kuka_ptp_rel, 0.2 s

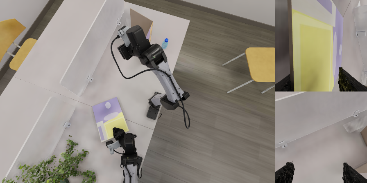R joints -30 74 111 -75 -1 -2, 264 -373 416, 69 -36 -63, -47 -88 0, 59. L joints -66 55 15 -2 -33 -103, 189 34 80, 75 -34 -57, 40 -44 80, 45. Camera 47 9 1059, 10 -27 -96, -94 -35 0

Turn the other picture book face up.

R: GRIP(57.7)
L: PTP_REL {A1 0.01, A2 3.74, A3 -1.58, A4 1.18, A5 0.51, A6 -0.28}
L: GRIP(56.1)
